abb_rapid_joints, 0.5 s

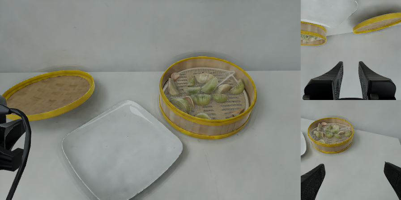R joints -5 32 -24 20 29 -32, 222 -278 217, 85 9 -51, 18 -97 13, 100. L joints -12 39 -32 -1 27 3, 241 234 244, 84 -20 -50, 26 97 5, 27. Camera 9 23 531, 70 0 -72, -1 -100 -2
T_ROB_R: MoveAbsJ [-5.1,32.4,-24.0,19.8,29.1,-31.7], vmax, fine, tool0;
T_ROB_R: g_MoveTo 99.8;
T_ROB_L: MoveAbsJ [-11.9,38.8,-31.8,-1.1,27.1,2.9], vmax, fine, tool0;
T_ROB_L: g_MoveTo 26.6;

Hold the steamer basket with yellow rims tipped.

T_ROB_R: MoveAbsJ [-6.9,49.6,-38.3,28.9,36.4,-46.8], vmax, fine, tool0;
T_ROB_L: MoveAbsJ [-15.5,57.9,-47.8,-2.1,29.5,2.3], vmax, fine, tool0;
T_ROB_L: g_MoveTo 26.4;
